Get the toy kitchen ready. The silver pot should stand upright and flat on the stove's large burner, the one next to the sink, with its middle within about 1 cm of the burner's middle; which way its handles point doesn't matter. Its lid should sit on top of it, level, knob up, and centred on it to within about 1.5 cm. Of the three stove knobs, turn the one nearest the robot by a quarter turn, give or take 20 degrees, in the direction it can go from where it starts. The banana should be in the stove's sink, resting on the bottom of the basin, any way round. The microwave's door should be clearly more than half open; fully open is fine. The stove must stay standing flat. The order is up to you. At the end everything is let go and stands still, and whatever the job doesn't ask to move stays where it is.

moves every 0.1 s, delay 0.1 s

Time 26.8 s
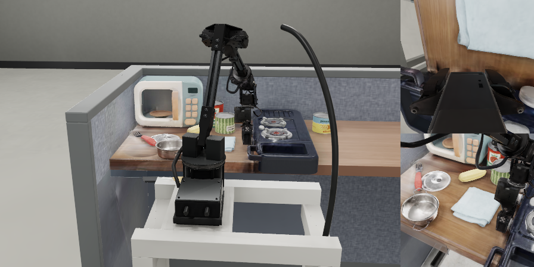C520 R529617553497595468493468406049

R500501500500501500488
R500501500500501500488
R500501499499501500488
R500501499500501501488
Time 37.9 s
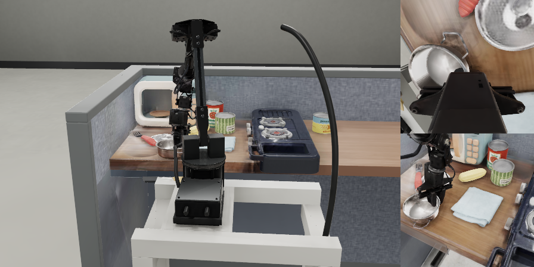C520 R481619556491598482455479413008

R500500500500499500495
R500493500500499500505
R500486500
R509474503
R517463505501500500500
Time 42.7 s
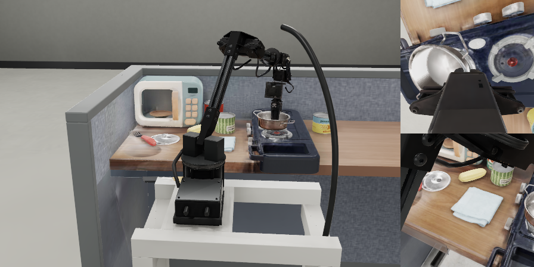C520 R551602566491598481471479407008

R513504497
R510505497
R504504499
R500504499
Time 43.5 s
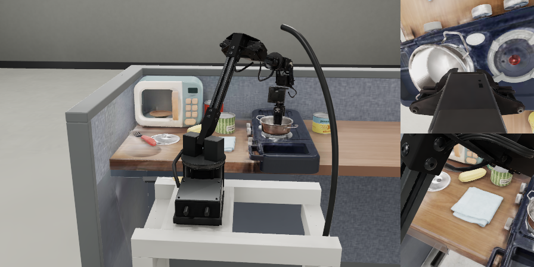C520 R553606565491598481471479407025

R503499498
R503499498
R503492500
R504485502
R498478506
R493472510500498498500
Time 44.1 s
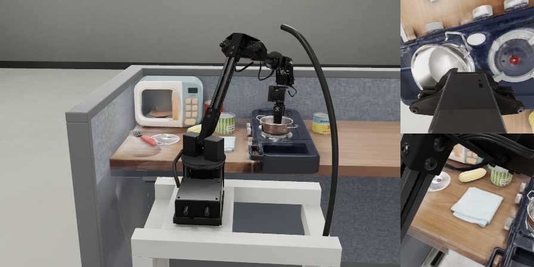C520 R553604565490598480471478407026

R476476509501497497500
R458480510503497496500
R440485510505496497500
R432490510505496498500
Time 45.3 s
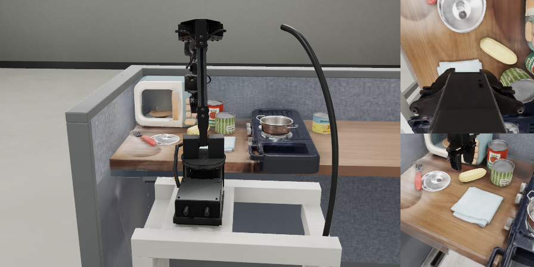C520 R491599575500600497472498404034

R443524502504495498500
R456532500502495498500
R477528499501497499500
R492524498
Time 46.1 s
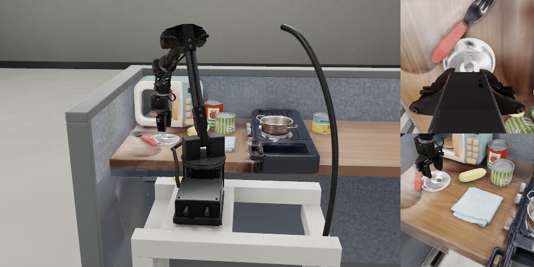C520 R470613577500600503475503403034

R502500501
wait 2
R499506502
R498511503
R498514503
R499514502
R501510501
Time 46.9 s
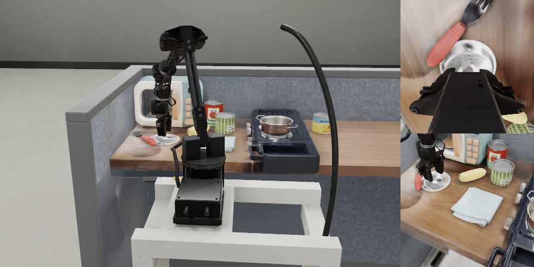C520 R469617577501600503475503403034

R502506500
R503502500500499499495
R501501500500499499495
R501501500500499499490
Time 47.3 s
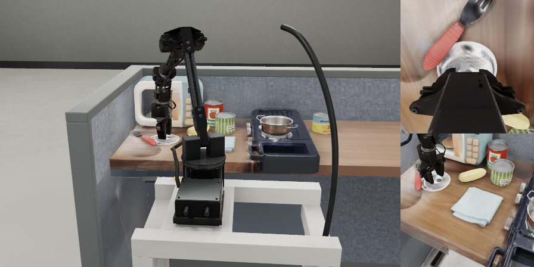C520 R469619577501600503475503403031

R501500500500499500490
R501500500500500500490
R501500499500500499490
R501501499500499499491
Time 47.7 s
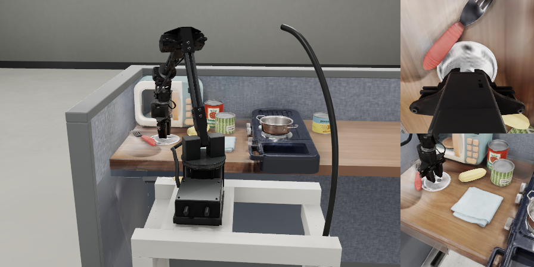C520 R469619578501600503475503403018

R501500500500499500492
R501500500500499500495
R501500500500499499495
R503500502500500499505
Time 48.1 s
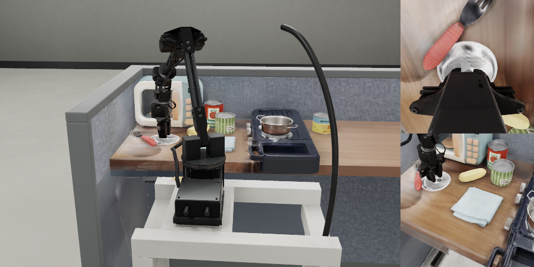C520 R469619578501600503475503403017

R507500504
R509499506
R511499508
R510493507
R506487504
R511473502
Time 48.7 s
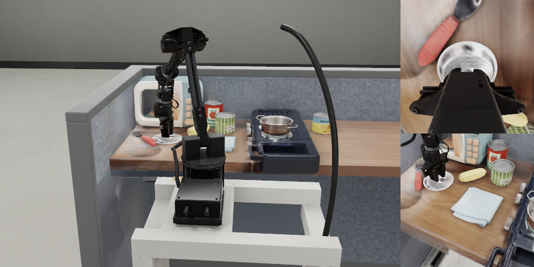C520 R472619578501600502474502404017

R518462502
R535455499503500500500
R550457493503498500500
R561463488503498500500
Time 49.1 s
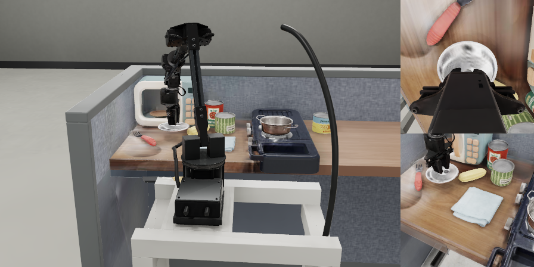C520 R479607577500600501477501403017

R565470484501499500500
R566475483501499499500
R567478482501499499500
R567481480501499499500
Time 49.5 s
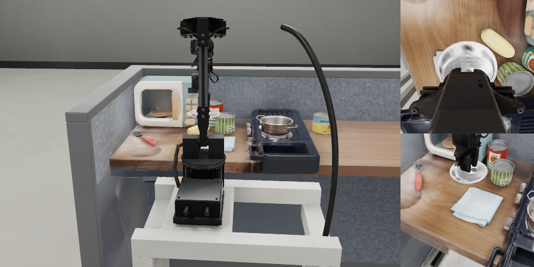C520 R503597571500600503483503402017

R569482480501499499500
R569485479500499499500
R569487480501499499500
R566490482501500499500
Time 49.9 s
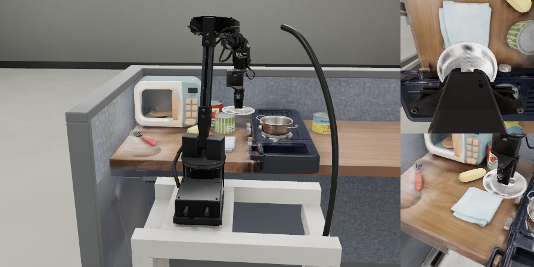C520 R527592563499600502489502401017

R563495482501500499500
R547504485
R534510489
R517511495
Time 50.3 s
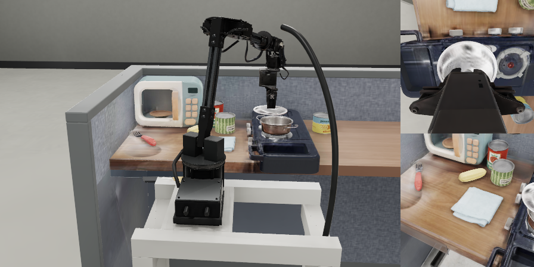C520 R547592557499600503490503401017

R509510499
R501504501500498499500
R499500502
R499499501
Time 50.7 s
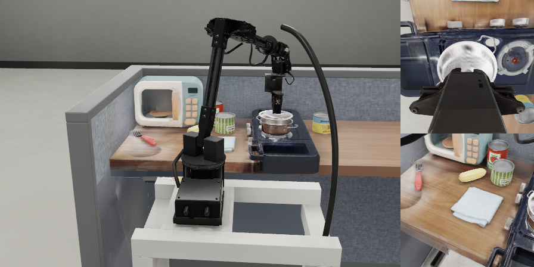C520 R550595557499600504490504401017

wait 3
R504500498
R506502495
R505505496
R504508497
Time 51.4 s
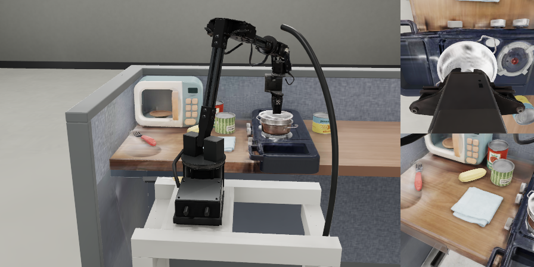C520 R550595557499600504491504400017

R501507499
R499507500
R499504500500500500514
R500502500500500500514
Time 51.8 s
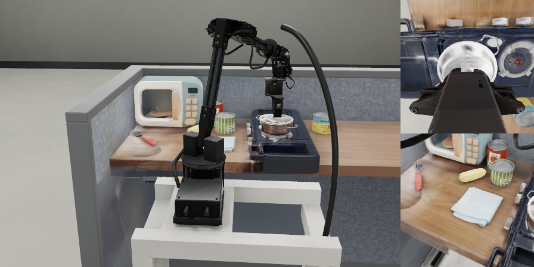C520 R550598556500600504491504400018

R500500500500500499510
hold
hold
hold
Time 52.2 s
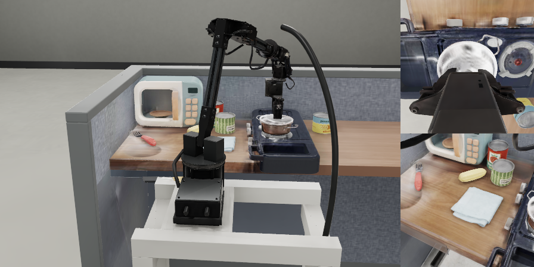C520 R550598556500600504491504400030

hold
R500493499
R501486499
R491484506500496500500
R481482513500493499500
R465487524501487499506
R449492533501480499506
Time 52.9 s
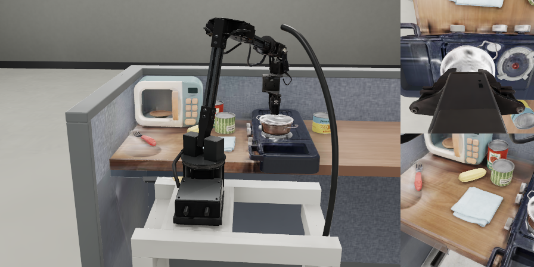C520 R546595558499600502496502400031

R440498536501475499509
R437501537501472500506
R438507537500470500505
R438511537500469500500
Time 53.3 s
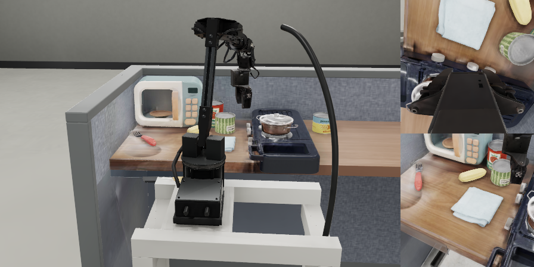C520 R526594570498600504526504404041

R438517535499470499500
R439520534499472499500
R449525527499478500500
R458530521499482500500
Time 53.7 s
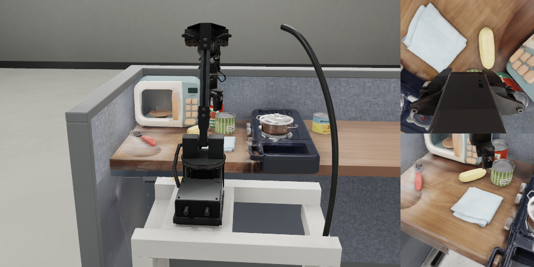C520 R505601583497600503560504420042

R477528512500489500500
R490523506501494500500
R500512502500498500500
R504504501499501500500
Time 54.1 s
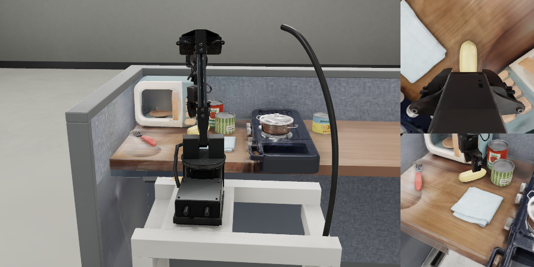C520 R498610588497600503570504428042

R503502500
hold
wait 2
R500505500
R499511501
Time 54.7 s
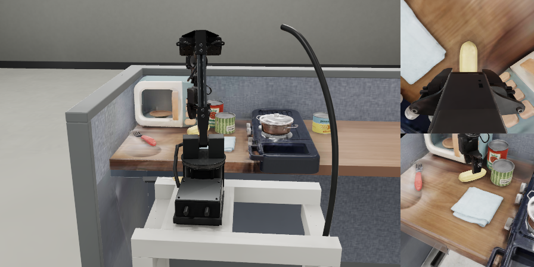C520 R498611588497600502570504429042

R499516500
R499520499
R499518499
R500515498
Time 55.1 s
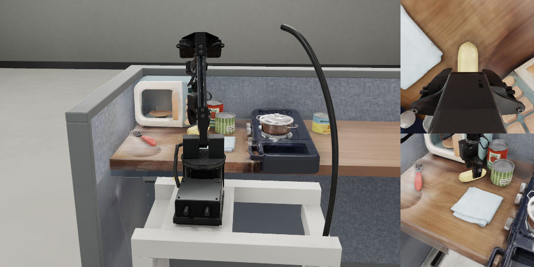C520 R498616589497600503570504428042

R500510499
R501507499
R501503499500501500495
R500501499500501500495
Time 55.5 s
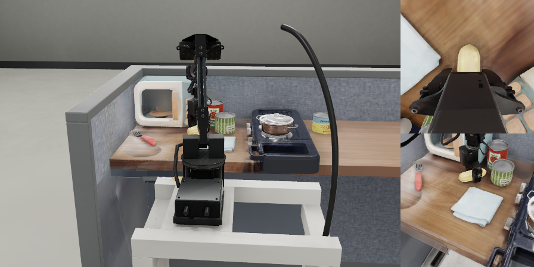C520 R498620588498600502570503428042

R499501499500500500490
R500500500500500500490
R500500500500500500490
R500500500500500500490
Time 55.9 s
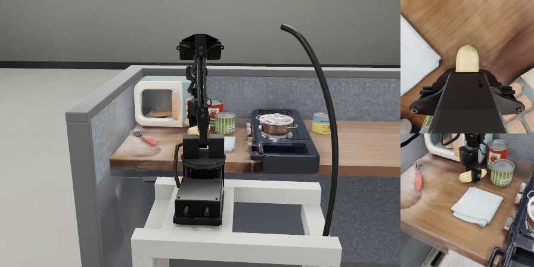C520 R498620588498600502570503428032

R500500500500500500495
R500500500500500500495
R499494499500500500495
R498488498500500500505
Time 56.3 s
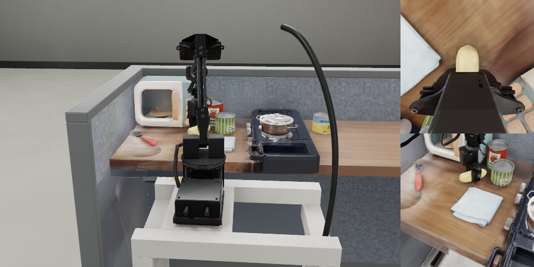C520 R498620588498600502570503428031

R502473495501501500500
R505460491501503500500
R516454479501507500500
R526456468501511500500
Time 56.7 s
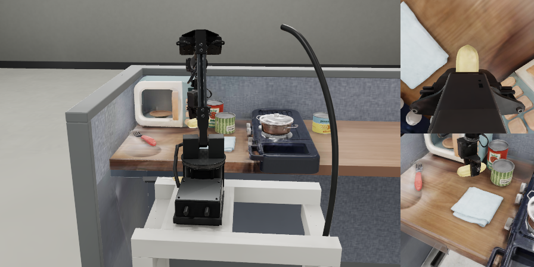C520 R498611585497600502569503428031

R539461458501515500500
R548465454502518500500
R550471451501521500500
R551475450501523500500
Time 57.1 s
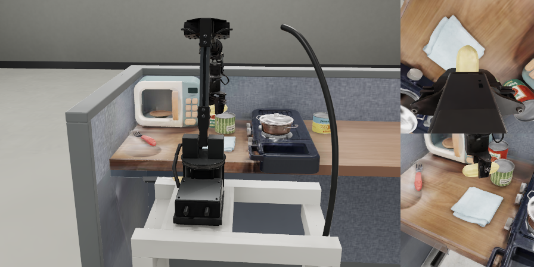C520 R511598569498600502555503416031

R552481448501523500500
R552484448501523499500
R552490447500523500500
R552495446500523500500
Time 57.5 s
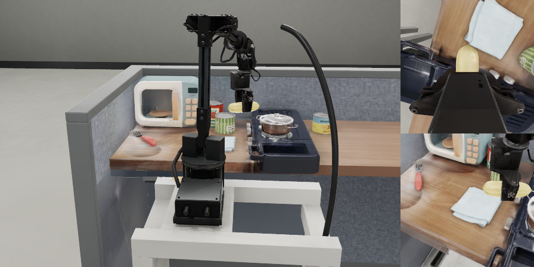C520 R529591550499600503527504404031

R552507447500521500500
R550517448501519499500
R537530461501516499500
R525539472500514501500
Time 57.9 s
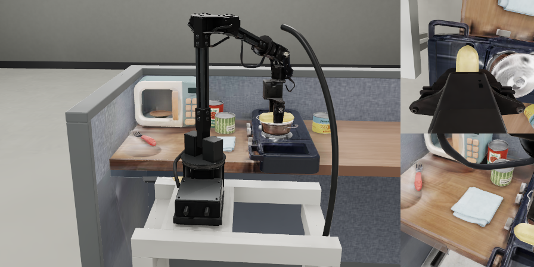C520 R548595532501600504502504400031

R511536486499508502500
R504527493499504502500
R499513499
R497505501500500501500
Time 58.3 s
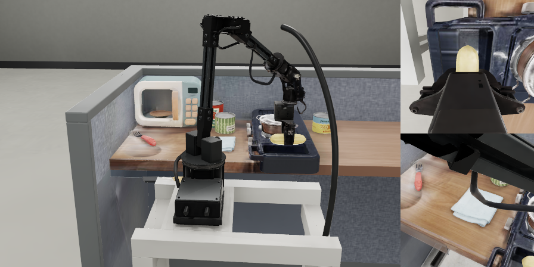C520 R552607527501600503494503400031

R498501502
R498500501
R499500501
hold
R497503501
R495506501
R495511501
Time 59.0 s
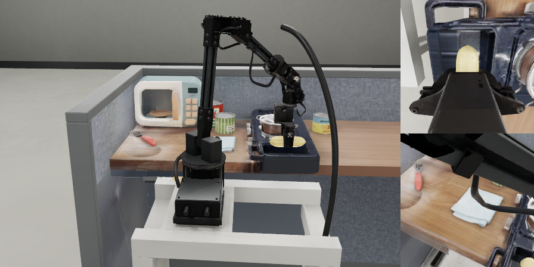C520 R552608526501600503494503400031

R497515500
R498515501
R498513501
R499509501
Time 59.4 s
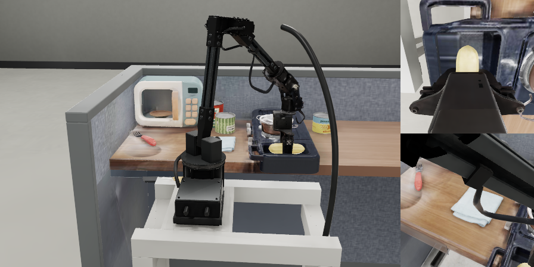C520 R552613526501600502494503400031

R500506500
R500503501501501500514
R500502501501501500510
R499501500500501501505
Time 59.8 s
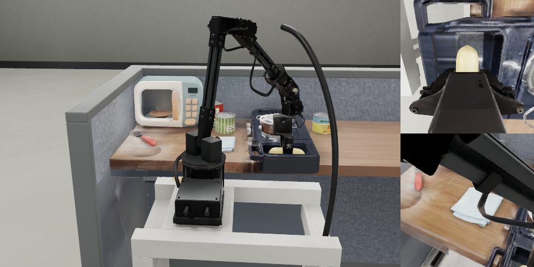C520 R552615526501600502494503400038

hold
hold
hold
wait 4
R500493501
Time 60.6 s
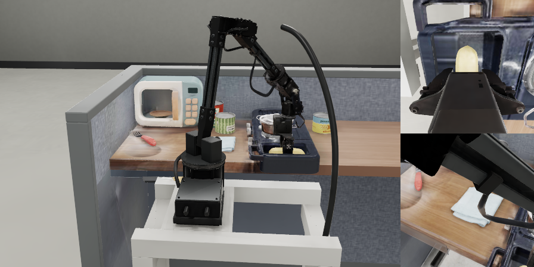C520 R552615526501600503493503400041

R500487501
R498474503
R497462506
R486462515503504497500
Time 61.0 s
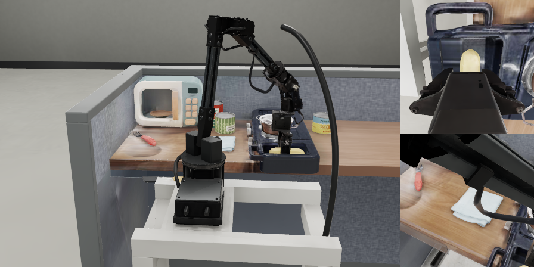C520 R550610525497600501493500400041

R472469522504509497500
R455475531505515498500
R445477537506521499500
R439481539507523501500
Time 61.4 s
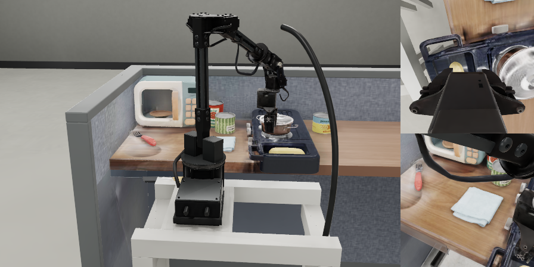C520 R539599536502600506470507405041

R438484539507525502500
R438487540507527502500
R438487542508528502500
R440488544509528502500
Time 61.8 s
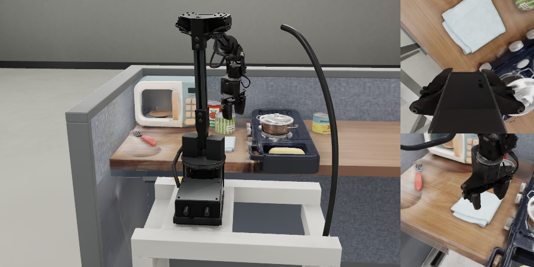C520 R515594552502599512429510430041

R441490544509527503500
R442494545508526504500
R442496547507525504500
R445500549507523504500
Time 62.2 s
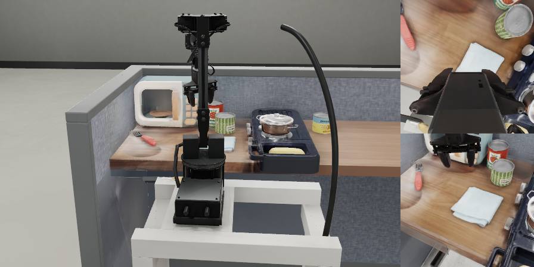C520 R494590571505597522404511473041

R448503551506521505500
R461509548505516504500
R473514546504511502500
R488514533501506500500
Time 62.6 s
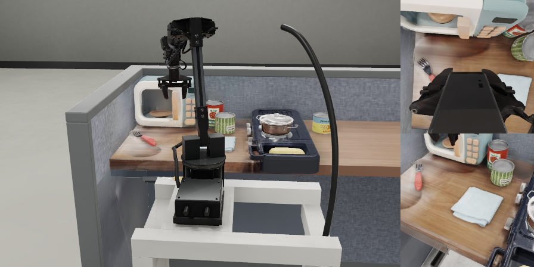C520 R478591592505596529400504504041

R497512522501502499500
R504505511501502499500
R508500506
R507497504
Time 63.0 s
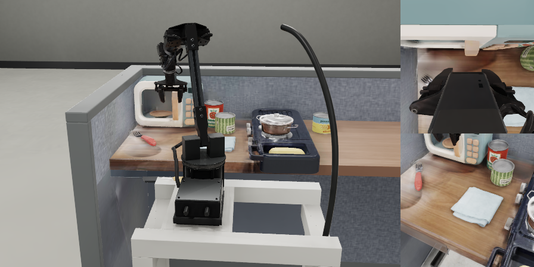C520 R476595599505596529400503508041

R504497503
R503498503
R502498503
R503497502
R502498502
R503498502
R502497502
R502498502
R502498502
R502497502
R502498502
R502498502
R502497502
R502497502
R502497502
R503499501
R502499501
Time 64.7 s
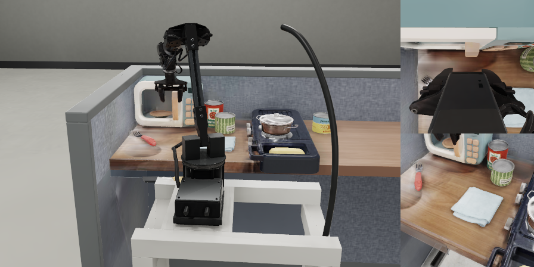C520 R476595599505596529400503508041

R502498501
R502499501
R502499501
R502499501
R502499501
R502499501
R502499501
R502499501
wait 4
R506502505
R510504509
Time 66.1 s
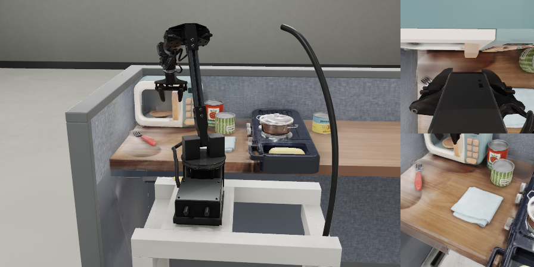C520 R476594600506595530400503508041

R510507512
R507508513
R502507511
R501507509
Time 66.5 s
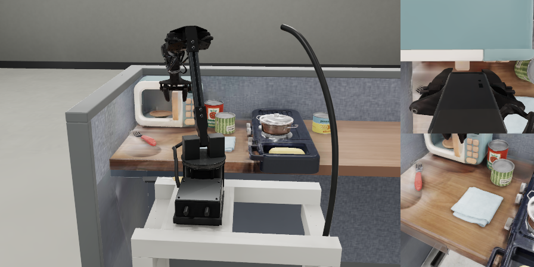C520 R480596605507595531401504509041

R497505506
R494504503
R495502501499501501495
R496502500499500501495
